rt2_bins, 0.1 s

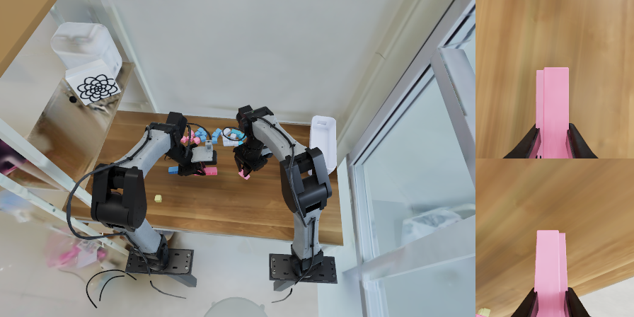R 288 -32 104, -22 21 -95, -70 -71 0, 19. L 289 112 102, 0 -48 -88, -100 -7 4, 19. Camera -138 -39 943, 49 3 -87, 5 -100 -1

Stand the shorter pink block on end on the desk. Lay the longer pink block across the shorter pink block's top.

0 130 131 126 138 134 106 220 132 126 128 129 128 126 221
